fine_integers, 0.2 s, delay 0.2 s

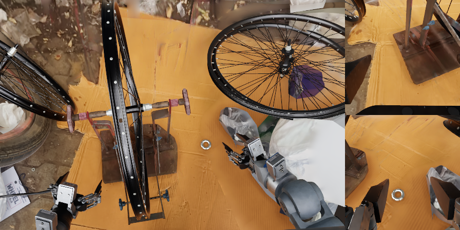R 399 -121 190, 72 40 -57, 48 -88 0, 55. L 304 329 218, 78 -22 -59, -28 -96 -1, 101. Camera 109 83 1187, 36 -2 -93, -6 -100 0
39884,-12055,19013,-25170,-6442,-13081,5506,30447,32935,21783,26685,-3857,13652,10140

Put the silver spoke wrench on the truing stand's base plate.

40344,-9706,14475,-25120,-6538,-13001,5484,30447,32935,21783,26685,-3857,13652,10140
